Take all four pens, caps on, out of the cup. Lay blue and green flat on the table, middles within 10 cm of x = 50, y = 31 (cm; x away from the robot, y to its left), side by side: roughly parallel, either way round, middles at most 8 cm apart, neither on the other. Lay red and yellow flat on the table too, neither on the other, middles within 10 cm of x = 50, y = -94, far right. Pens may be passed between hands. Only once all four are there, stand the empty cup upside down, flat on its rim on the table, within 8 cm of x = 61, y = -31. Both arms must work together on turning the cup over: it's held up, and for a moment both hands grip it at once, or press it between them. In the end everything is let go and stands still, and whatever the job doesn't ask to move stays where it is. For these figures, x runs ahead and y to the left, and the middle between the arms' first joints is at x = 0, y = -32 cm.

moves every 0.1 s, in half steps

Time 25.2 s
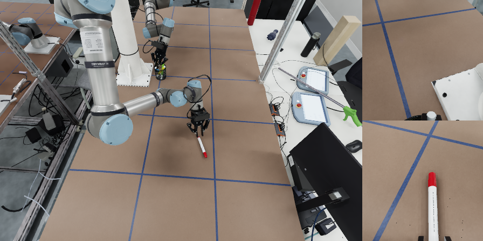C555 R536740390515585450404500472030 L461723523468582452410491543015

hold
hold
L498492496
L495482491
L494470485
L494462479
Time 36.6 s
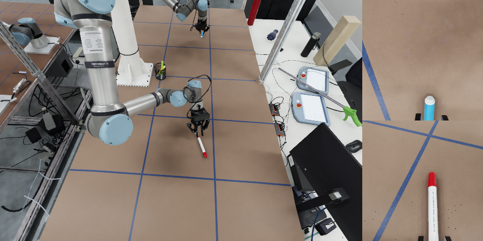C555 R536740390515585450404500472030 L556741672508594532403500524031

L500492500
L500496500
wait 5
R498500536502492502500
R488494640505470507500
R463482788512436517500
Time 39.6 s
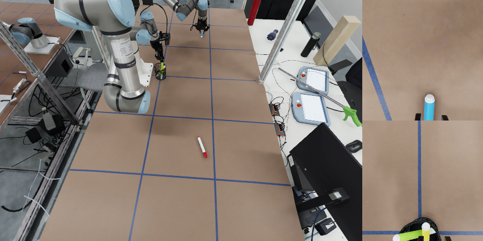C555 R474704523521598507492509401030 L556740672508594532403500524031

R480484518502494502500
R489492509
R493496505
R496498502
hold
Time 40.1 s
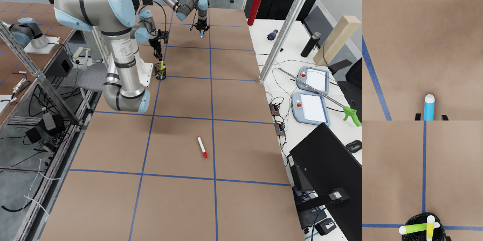C555 R472703525520598508494509401030 L556740672508594532403500524031

hold
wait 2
R504512500500500500506
R506524501500500500506
R508536503500500500506
R508546501500500500506
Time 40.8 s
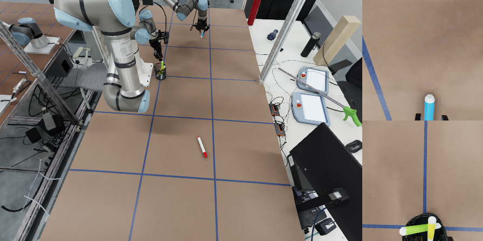C555 R473704525520598508494510401036 L556740672508594532403500524031

R508550501
R508550501
R508542501
R508544501
R508544501
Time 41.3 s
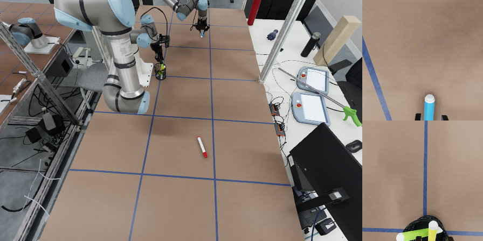C555 R474710526520598508494510401036 L556740672508594532403500524031

R508548501
R510550501
R510552501500502500500
R510552501
R508544499
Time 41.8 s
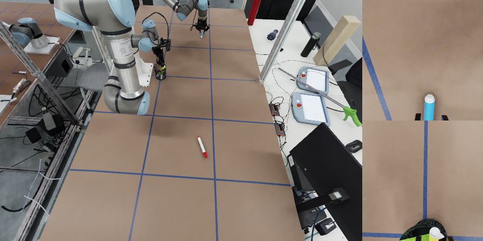C555 R475718527520598509494510401036 L556740672508594532403500524031

R508538499
R506532499
R506526499
R506522497
R504516498498500500464
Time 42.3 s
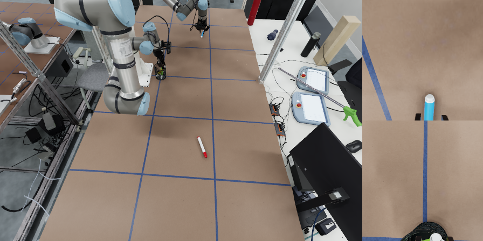C555 R476722527521597509493510401036 L556740672508594532403500524031

R504512498498500500464
R502508498498500500464
R502506498
R502504498500500500479
R502502498500500500486
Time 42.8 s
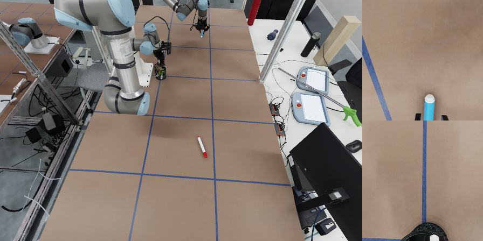C555 R476723527521598508493510401015 L556740672508594532403500524031

R502502498500500500486
R500502498500500500486
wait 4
R506490497
R512480497
R518470496
R522460497
R524454499
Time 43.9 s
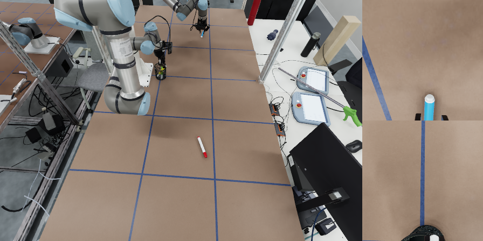C555 R478721526521598507493509401015 L556740672508594532403500524031

R524452499
R522456499
R522456499
R520454500
R520452500
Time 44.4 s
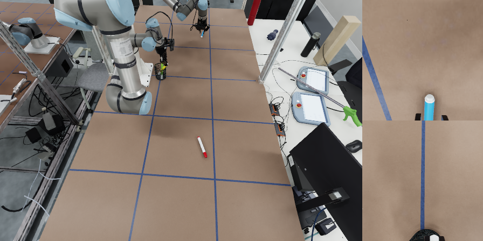C555 R481715525521598507493509401015 L556740672508594532403500524031

R520450502
R518450502
R518448502
R516454502
R514452500
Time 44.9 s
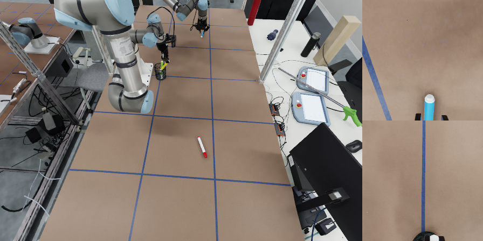C555 R484708524521598507493509401015 L556740672508594532403500524031

R512452501
R512450501
R510448503
R510446503
R510446503
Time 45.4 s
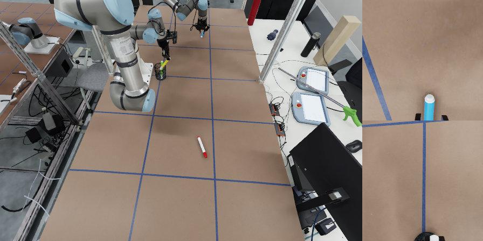C555 R486702524521598507493509401015 L556740672508594532403500524031

R508450503
R508450497498484498490
R507452493496468496490
R505462493496470496490
R505460491494458497490
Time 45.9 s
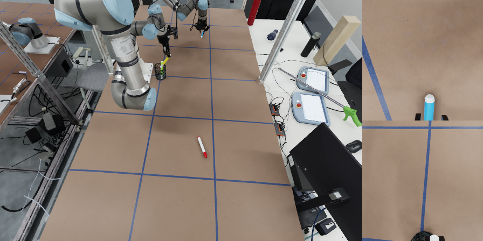C555 R487696523521598508502507400015 L556740672508594532403500524031

R503460490491452495490
R503466494492460497490
R502474496492454497490
R502482500489450495490
R500488502492460497490
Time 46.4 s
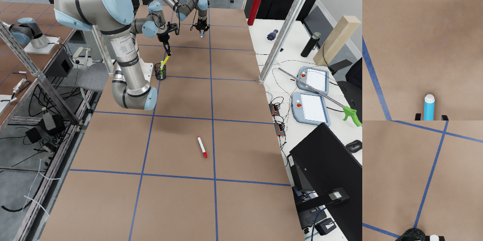C555 R488692521521598507525502403015 L556740672508594532403500524031

R500492504496470496490
R500492504498482498490
R500494504500490498490
R500494504
R500494504
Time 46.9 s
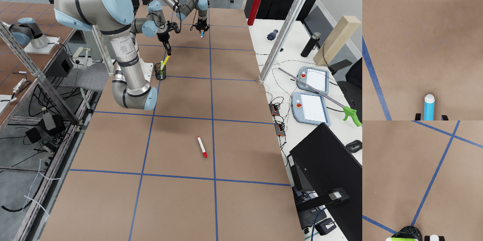C555 R488691521521597508535500406015 L556740672508594532403500524031

R500496502
R498496502
hold
hold
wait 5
R504504496
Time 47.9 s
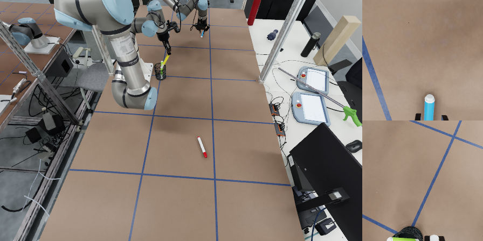C555 R488691522521597508535500406015 L556740672508594532403500524031

R511514487494496501490
R523528471488490499490
R538546449480482498490
R554566423473474497490
R567582400466468498490
R580596374460462501490
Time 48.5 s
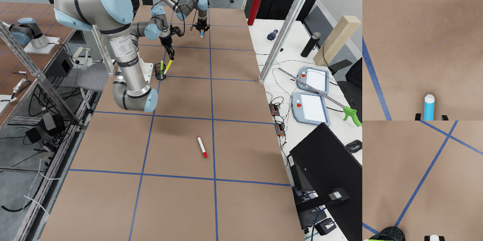C555 R493698514522598500544490411015 L556740672508594532403500524031

R589606349452456503490
R597614324446452506490
R600618299443448511490
R601620277442446517490
R578590320453458515490
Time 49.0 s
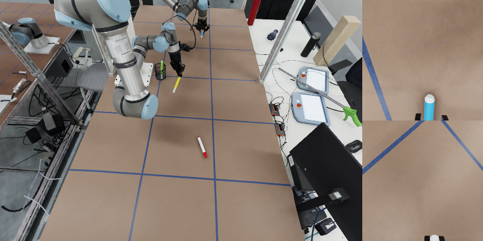C555 R506713492521596481563472428015 L556740672508594532403500524031

R576588304454458519490
R572586286452458524490
R573588256449456530490
R556570302459464525490
R552568285457464529490
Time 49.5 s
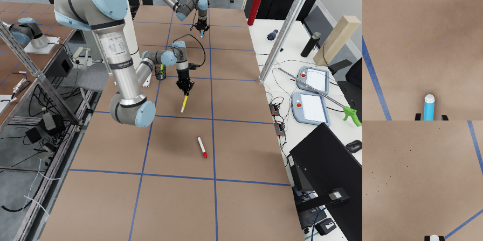C555 R518727458517590460582465455015 L556740672508594532403500524031

R544562271458464535490
R539562248456464541490
R529548295466472534490
R520542288468474536490
R512538287470474538490
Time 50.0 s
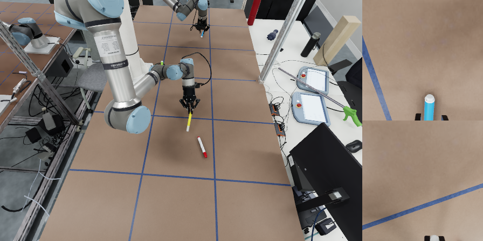C555 R523734429510584446593473474015 L556740672508594532403500524031

R507534278471476542490
R500530276471476544490
R494526291475480541490
R489520316478482537490
R487514351484486532490
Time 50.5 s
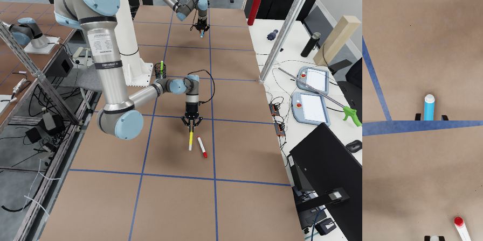C555 R524739395500575434599491490015 L556740672508594532403500524031

R489510389489490523490
R492506426494494515490
R495504456497498508490
R497502474
R498500486
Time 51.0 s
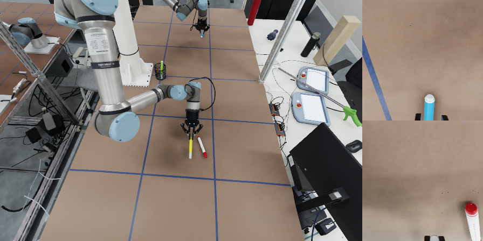C555 R523740385496573432600499493015 L556740672508594532403500524031

R499500490
R499500492
R499500494
R500500496
hold
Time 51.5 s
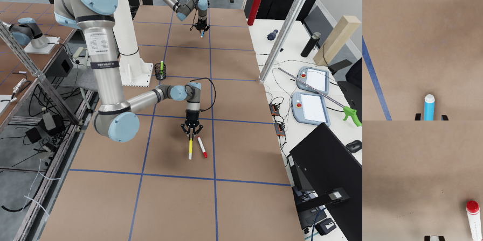C555 R523740384496573432600499493015 L556740672508594532403500524031

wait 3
R500512502
R500524502
R500532502
R500534504
R500532504
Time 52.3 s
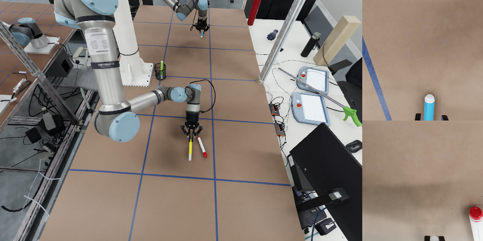C555 R523743383495573432600499493015 L556740672508594532403500524031

R500526504
R500522504
R500516504500498500516
R500510504500498500516
R500506504500500500516
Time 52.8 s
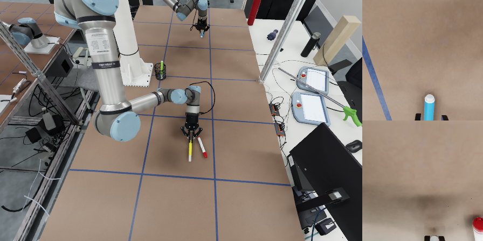C555 R523746383496573432600499493019 L556740672508594532403500524031

R500502504500500500516
R500502504500500500508
R500502504
hold
hold
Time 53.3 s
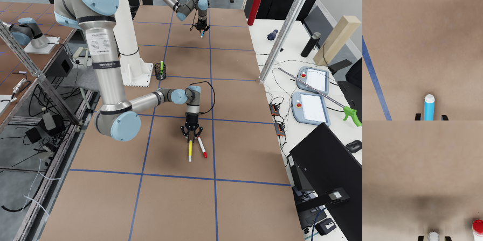C555 R523747383496573432600499493031 L556740672508594532403500524031

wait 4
R500486500
R500474500
R500462500
R500454498
R500452496
R500450496
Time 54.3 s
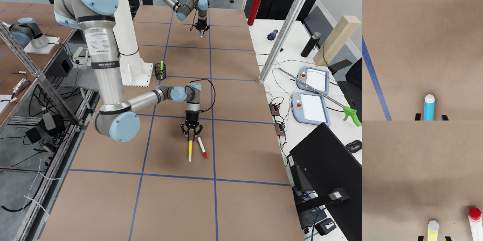C555 R523742384496573432600500493031 L556740672508594532403500524031

R500454498
R500464498
R500476498
R500486498
R500492498
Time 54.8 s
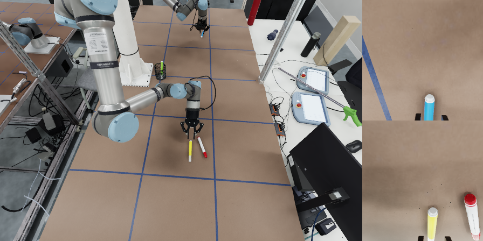C555 R523737384496573432600499493031 L556740672508594532403500524031

R500496498
R500496498
R500498498
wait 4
L497500472
L482500397496500498500
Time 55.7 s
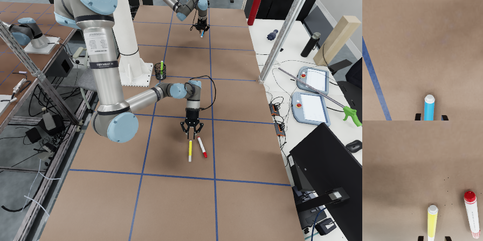C555 R523736384496573432600499493031 L556740672508594532403500524031

L454496290489500495500
L457496302489500495500
L416486208481500494500
L427488269485500496500
L373472180477500497500
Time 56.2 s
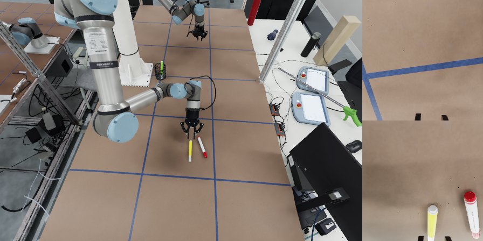C555 R523736383496573432600499493031 L548740638510596526403504524031

L393474251482500498500
L414478311486500500500
L358456245478498503500
L385464302482498502500
L306432214472494505500
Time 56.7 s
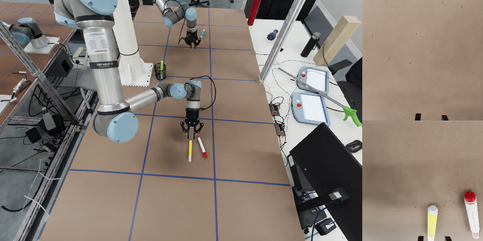C555 R523736383496573432600499493031 L531735602510598517403506523031

L341442275476494505500
L376452331482496504500
L321424293475494507500
L359438343481494506500
L295402294473492511500
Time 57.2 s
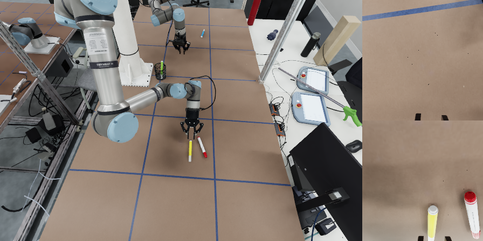C555 R523736384496573432600499493031 L509727574508599506402506520031

L337420344479492508500
L303396329475490513500
L351418376481492510500
L343410379481492512500
L370422404483492510500
